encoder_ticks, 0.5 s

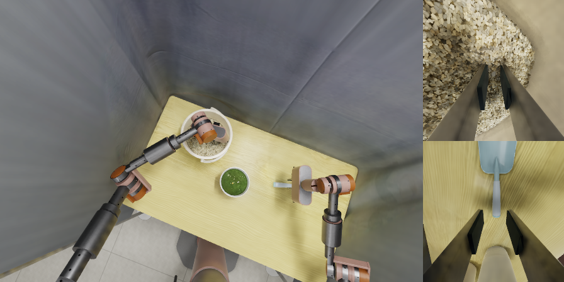R joints 149 -89 -117 -62 26 115 101, 528 -191 114, 0 1 -100, -96 -26 0, 31. L joints -141 -85 141 -64 -49 87 -42, 610 186 110, 1 -24 -97, 0 -97 24, 15. Camera 420 141 1117, 17 6 -98, 34 -94 0
3747,1035,717,1344,2350,3359,3194,31,449,1078,3648,1321,1492,3043,1569,15

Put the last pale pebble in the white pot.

3747,1035,717,1344,2350,3359,3194,30,452,1078,3649,1320,1497,3040,1569,1
